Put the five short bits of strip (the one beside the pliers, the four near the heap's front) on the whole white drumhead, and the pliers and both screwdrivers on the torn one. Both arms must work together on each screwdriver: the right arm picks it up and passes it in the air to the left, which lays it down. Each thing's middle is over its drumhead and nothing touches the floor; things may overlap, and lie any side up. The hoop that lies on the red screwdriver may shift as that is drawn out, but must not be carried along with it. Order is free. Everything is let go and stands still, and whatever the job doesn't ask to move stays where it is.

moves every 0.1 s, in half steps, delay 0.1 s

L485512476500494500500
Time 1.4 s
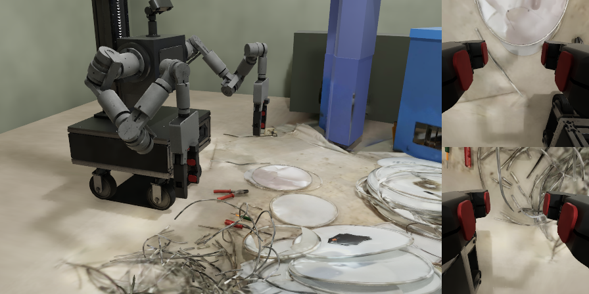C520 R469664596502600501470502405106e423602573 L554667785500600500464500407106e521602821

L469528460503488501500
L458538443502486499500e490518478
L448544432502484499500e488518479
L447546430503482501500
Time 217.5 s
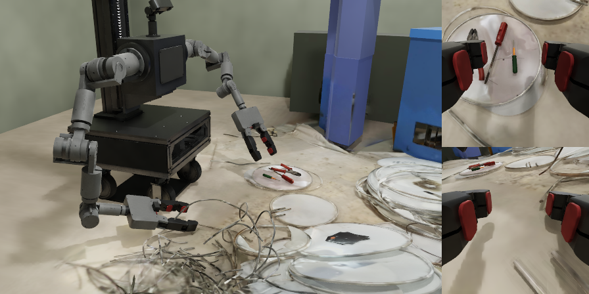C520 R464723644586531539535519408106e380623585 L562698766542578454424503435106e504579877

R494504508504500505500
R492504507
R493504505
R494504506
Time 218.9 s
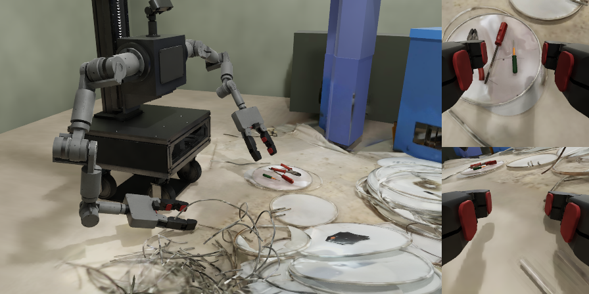C520 R463723645586532540535519409106e380623585 L562698766542578454424503435106e504579877

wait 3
R501494502
R503488503503500497500
R512496485494496489500
R519504465485494486500
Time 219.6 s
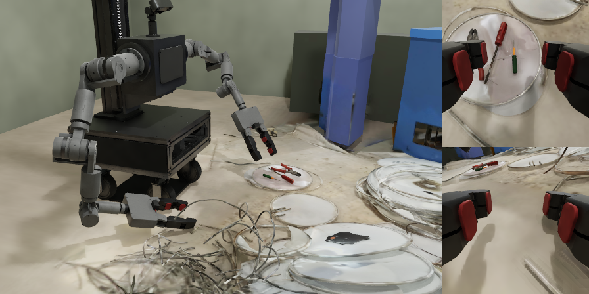C520 R463723644586530542538516409106e380624587 L562698766542578454424503435106e504579877

R519510464483496487500
R518514468485496488500
R516514473490496491500
R513514476491496493500
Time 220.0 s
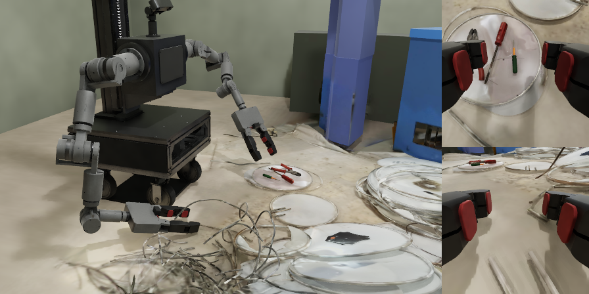C520 R468726636587528541542503409106e380628594 L562698766542578454424503435106e504579877

R508508487494498496500
Re496506518
hold
R498500505
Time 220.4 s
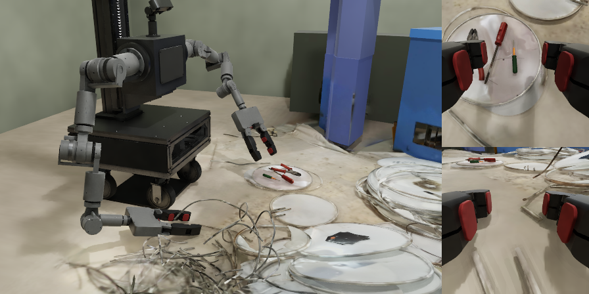C520 R468727636587527541543502410106e379630600 L562698766542578454424503435106e504579877

hold
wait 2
R502504499
R504506501498498501500
R503506501e509492478
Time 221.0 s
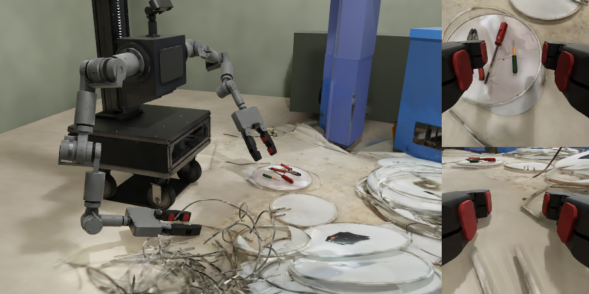C520 R469727635587527541542501409106e379630600 L562698766542578454424503435106e504579877

R498504501499500503500e507492478
R502504495499502503460e498492482
R500504500498500501460
R496506501501500502460
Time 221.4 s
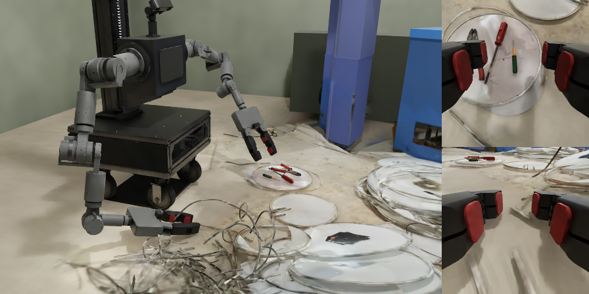C520 R469728635587529541542500409052e380629598 L562698766542578454424503435106e504579877

R498504501501500502460
R498504501500500500491
R498504501500500500495
R498504501e505498490
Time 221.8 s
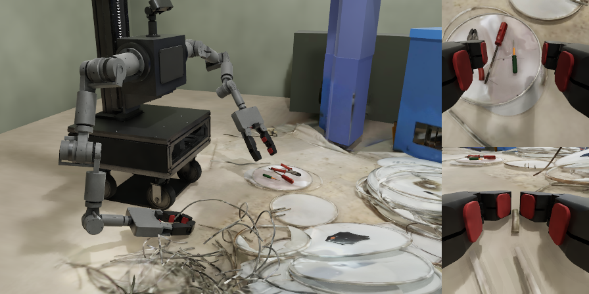C520 R469729635587529541542501409003e380630599 L562698766542578454424503435106e504579877

R498506501499500503500e506496487
R501504496e499494490
R499504498
R498506501
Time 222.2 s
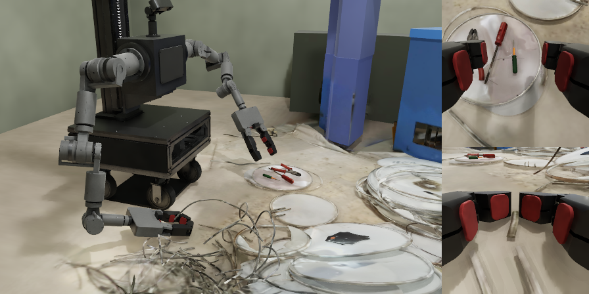C520 R469729635586530541542502409002e380630598 L562698766542578454424503435106e504579877

R498504501
R498504501e506496487
R498506501499498503499e507496485
R498506501e498494488
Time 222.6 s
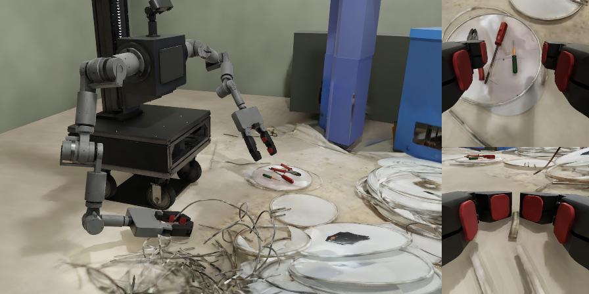C520 R469729636586530541543502410002e380630599 L562698766542578454424503435106e504579877

R499504498
R496500501
R497494499
R503490501499500498499
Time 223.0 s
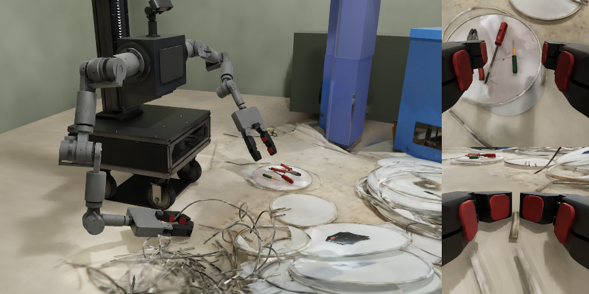C520 R468729636586531541543502410002e380629596 L562698766542578454424503435106e504579877

R508484504501500496499
R508478510502500495499
R508476512502500495499
R507478519502500495499
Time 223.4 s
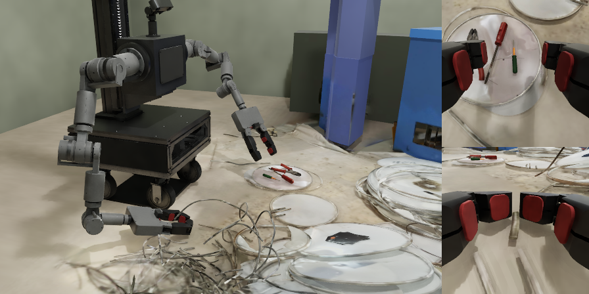C520 R469726638586528542543501410002e381628594 L562698766542578454424503435106e504579877

R507478525
R504488516
R501496504e505504507
Re504506511
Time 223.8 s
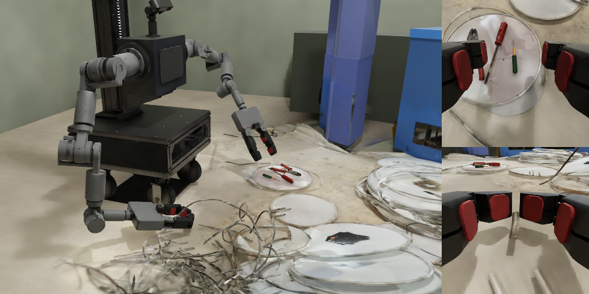C520 R470723641587526542543502410002e381627592 L562698766542578454424503435106e504579877

Re502506512
Re500506511
Re500506511
Re502506512
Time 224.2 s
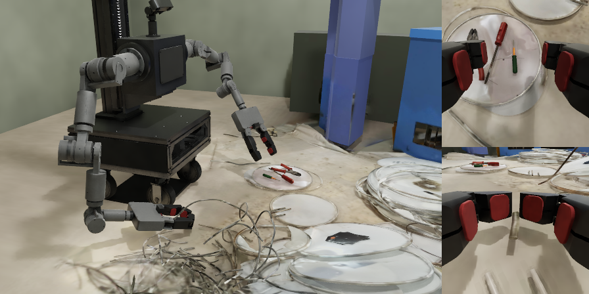C520 R470723641587526542543502410002e382627592 L562698766542578454424503435106e504579877

Re502506512
Re500506513
Re500506513
Re500506513
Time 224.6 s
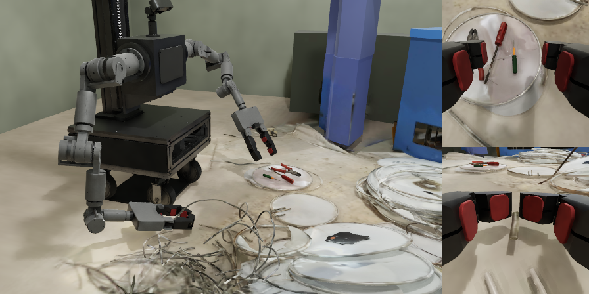C520 R470723641587526542543502410002e382627592 L562698766542578454424503435106e504579877

Re502506512
Re502506512
Re500506511
Re500506511
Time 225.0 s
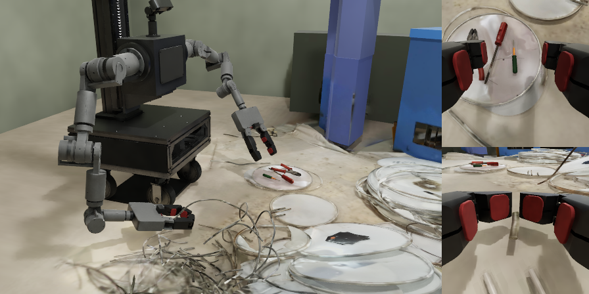C520 R470723641587526542543501410002e382627592 L562698766542578454424503435106e504579877

Re502506512
Re502506512
Re500506513
Re500506511
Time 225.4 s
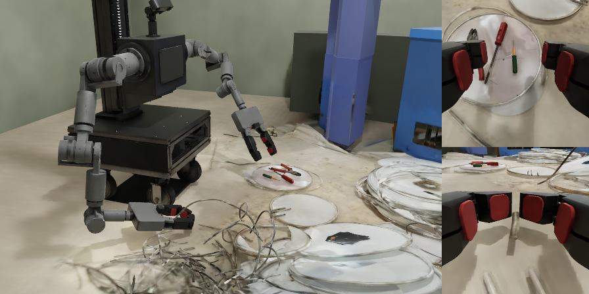C520 R470723641587526542543501410002e382627592 L562698766542578454424503435106e504579877

Re500506513
Re500506513
Re500506513
R529498515501504497499e505514526
R556498533502510495499e514520544
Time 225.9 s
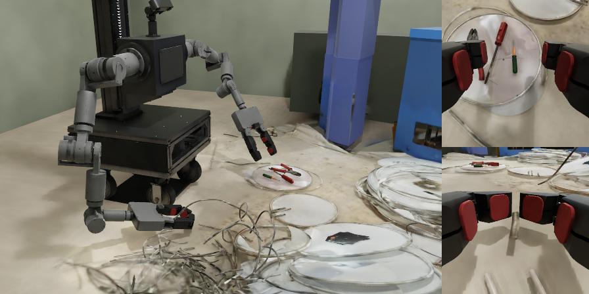C520 R472724641587526541542501409002e383628594 L562698766542578454424503435106e504579877

R575498543502510495499e529520545
R587494547502506495499
R590496549
R592498548
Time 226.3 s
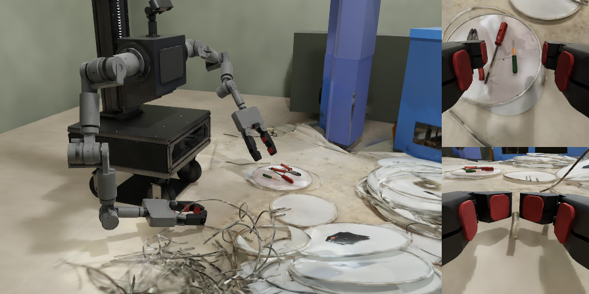C520 R492723653590522537538501408002e391631601 L562698766542578454424503435106e504579877

R593498545
R591498546
R592498544500498500499
R594496543
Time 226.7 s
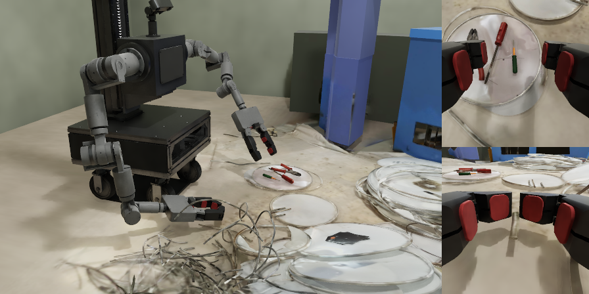C520 R509723661590522538538501408002e400631605 L562698766542578454424503435106e504579877

R595492540499496504499
R593488539496496508499
R596482531493498511499
R598482524493498517499
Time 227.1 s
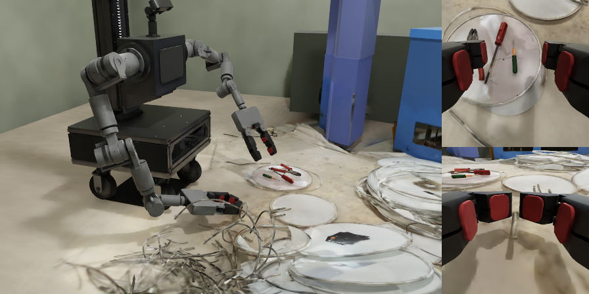C520 R529721670588528539541501409002e413627605 L562698766542578454424503435106e504579877

R600478517489500523499
R601474510486502526499
R598480514490502527499
R595488515492504524499
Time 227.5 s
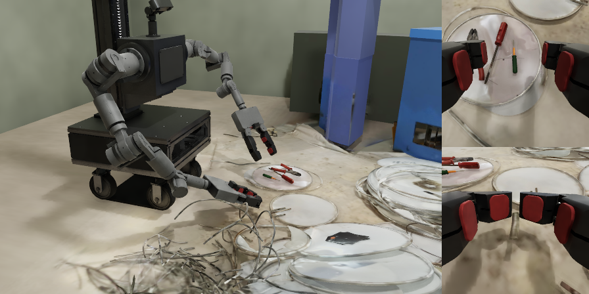C520 R551717672581547535539500408002e426618599 L562698766542578454424503435106e504579877

R593496522494502519499
R589500530497502516499e585460572
R575506524495500510499
R561510521496500508499
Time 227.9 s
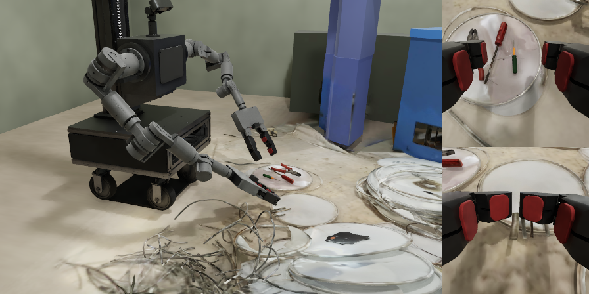C520 R570717676576558531536502407002e440611610 L562698766542578454424503435106e504579877

R543520514496498506499
R534526511497496503499e551456630
R529516503e528476601
R525502499e513488566
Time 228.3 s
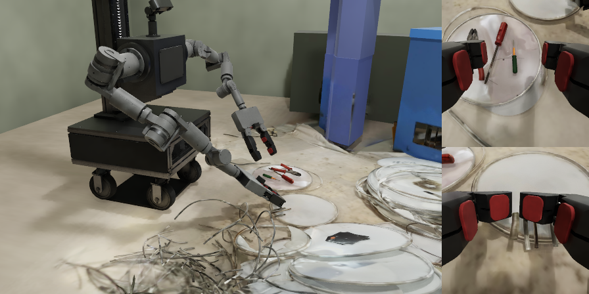C520 R574723678573561530536502407002e450604626 L562698766542578454424503435106e504579877

R517490505e504494530
R504496505
hold
hold
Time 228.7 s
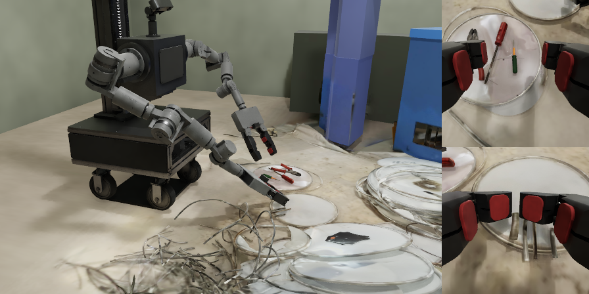C520 R576721680573561531538501407002e451603632 L562698766542578454424503435106e504579877

hold
hold
R504500499
R509502497
R506502498497500499539
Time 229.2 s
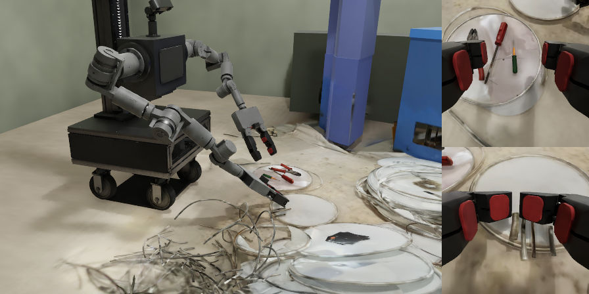C520 R577721677574561530537501407006e451603633 L562698766542578454424503435106e504579877

R501498504497498499539
R500492500502500499534
R500488500
R471476491501498497500
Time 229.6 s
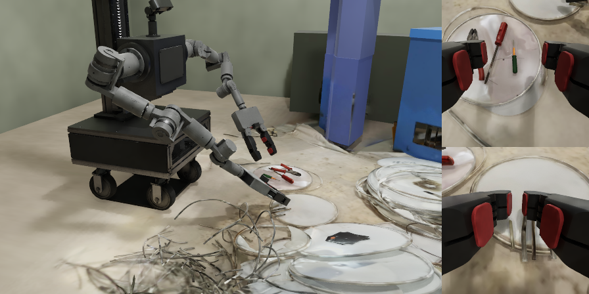C520 R577720679574560531538500408036e449604629 L562698766542578454424503435106e504579877

R441466483502496495510
R428464490507496491506e391584337
R437450474506502487500e363598362
R420446444505506479500e341596370
